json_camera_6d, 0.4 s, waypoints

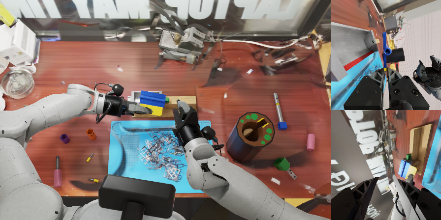R 37 -11 972, -30 -70 65, -21 71 67, 44. L -58 4 1107, 97 16 18, 21 -18 -96, 4. Camera 1121, 0 -42 -91
{"right": {"position": [0.037, -0.011, 0.972], "rotation": [0.929, -0.068, 0.363, -0.209, 0.714, 0.668], "gripper": 0.044}, "left": {"position": [-0.058, 0.004, 1.107], "rotation": [0.120, -0.970, 0.213, 0.211, -0.185, -0.960], "gripper": 0.004}}

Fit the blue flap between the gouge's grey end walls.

{"right": {"position": [0.037, -0.011, 0.972], "rotation": [0.929, -0.069, 0.363, -0.208, 0.714, 0.668], "gripper": 0.044}, "left": {"position": [-0.075, -0.016, 1.111], "rotation": [-0.023, -0.840, 0.542, 0.005, -0.542, -0.840], "gripper": 0.000}}
